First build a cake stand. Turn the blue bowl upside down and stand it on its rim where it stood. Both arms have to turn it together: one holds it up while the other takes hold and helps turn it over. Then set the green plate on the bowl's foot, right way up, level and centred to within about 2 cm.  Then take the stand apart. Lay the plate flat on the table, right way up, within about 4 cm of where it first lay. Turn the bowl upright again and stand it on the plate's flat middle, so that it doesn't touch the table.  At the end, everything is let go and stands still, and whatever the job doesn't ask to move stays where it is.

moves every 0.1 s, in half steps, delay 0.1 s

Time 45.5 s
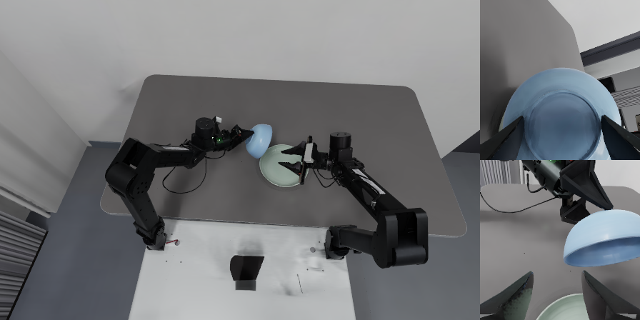C559 R537685365411534531529489595040 L513690392586526544539412474064

R490484505502496528500 L499452488502494468490
R490486505502494528500 L501452490504492466490
R492488504500494528500 L500456492502492466490
R494488500501496520500 L500462496505494476490
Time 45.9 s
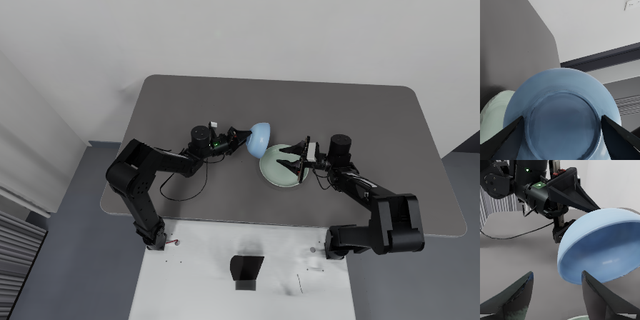C559 R535684367406516528528497596040 L512687388587511547523404481064

R494488498503496522500 L504460498502494472490
R492490500502496530500 L508462496500492466490
R492490498502496528500 L506462496500492468490
R496482494505498516500 L502460498505494480490
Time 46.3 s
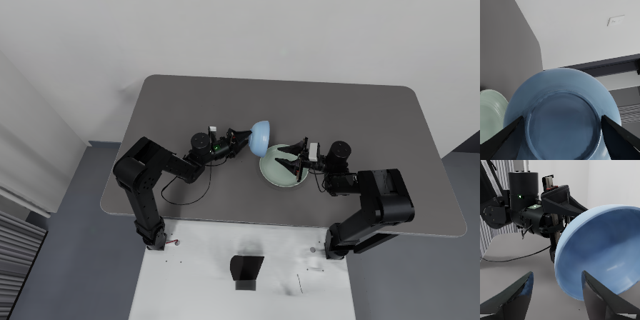C559 R533684368404502527527502596040 L513685387586501550509401486064

R500486492504498506500 L498466502507496488490
R500500492 L496474502508498494490
R500504494 L498474500508500494490
R500504494 L498476500508500496490
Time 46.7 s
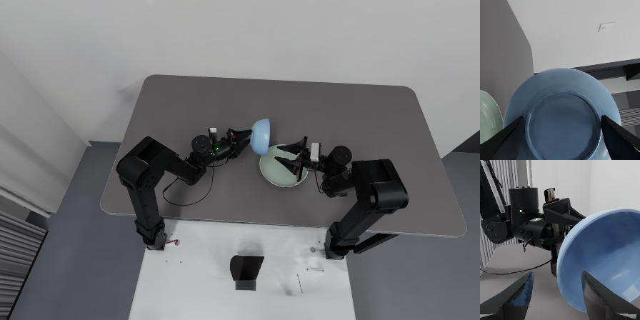C559 R533681368404497526526501597040 L514684387585497552504401487064

R500502496 L498476500510500495490
L498480500508500496490
L498486500506500498490
L500492500
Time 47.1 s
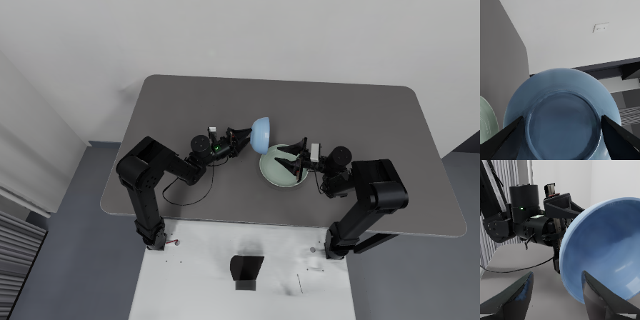C559 R533682367403497526526502597040 L513682387585494552502401485064

L500496500
hold
hold
R477502511500500500496
R451502523
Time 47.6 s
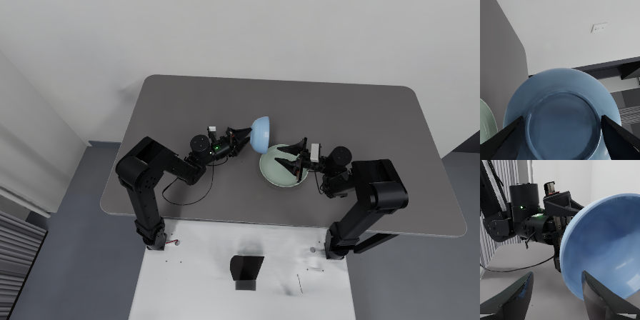C559 R532682367403497525525502597040 L513681387585493552502401484064

R448502529
R456502527
R467500520
R477500515
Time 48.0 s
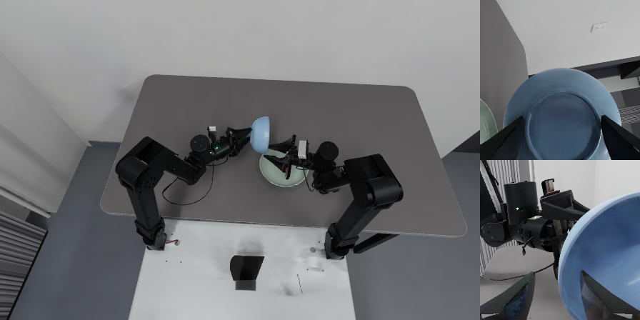C559 R523682370403497524524502597037 L513681387585493552502401483064

R489500511500504498463
R497500508500504498463
R500498508500502500477
R500498506
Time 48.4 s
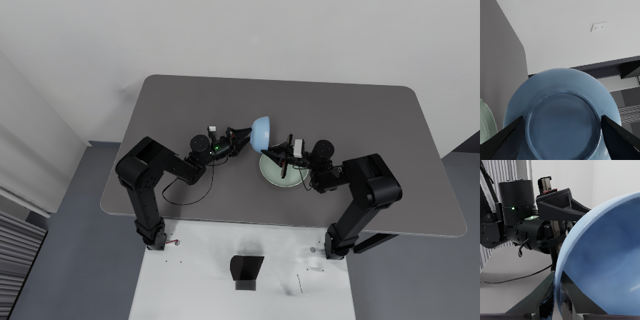C559 R521682371403498525525503597004 L513681387585493552502401483064

R500498506
R500498506
R500498504 L500500500500500500523
R500498504 L502500498500500500523
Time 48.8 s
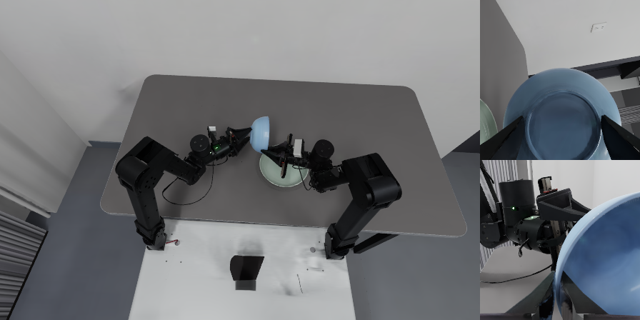C559 R521682371403498525525502597004 L513681387585493552502401483065

R502498504 L502500498498500500519
hold
L498506500
L498506502
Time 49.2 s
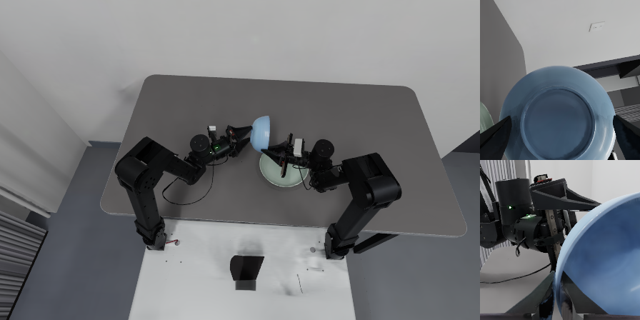C559 R521682372403498526526503597004 L514680387585493551502402483084

L500504500
R510500497501500490497 L484504501
R520502495501500482497 L470502502
R526510492498498468497 L460500502
